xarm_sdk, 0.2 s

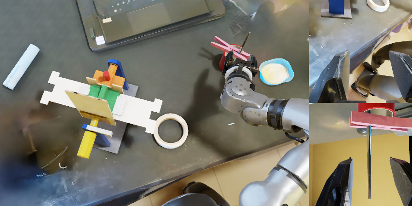R 323 -349 157, 60 -62 -51, 72 70 -1, 44. L 159 199 143, 39 -74 -54, -77 -59 24, 47. Camera 96 35 979, 26 -15 -95, -49 -87 0
right.set_servo_cartesian([322.8, -348.9, 157.5, -178.9, 59.5, 135.1])
right.set_gripper_position(470)
left.set_servo_cartesian([159.1, 199.2, 143.3, 156.1, -53.5, -33.1])
left.set_gripper_position(502)

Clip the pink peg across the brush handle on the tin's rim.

right.set_servo_cartesian([304.1, -328.4, 164.1, -179.4, 59.3, 134.8])
right.set_gripper_position(478)
left.set_servo_cartesian([159.0, 199.0, 143.2, 156.1, -53.5, -33.1])
left.set_gripper_position(514)
